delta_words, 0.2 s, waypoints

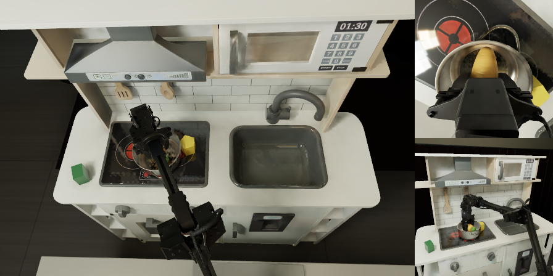R -168 676 360, -1 100 2, 84 0 54, 35. Camera 724, -5 87 50, 100 6 0

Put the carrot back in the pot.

R right 1 down 22 near 1 tipnear 1 close 15
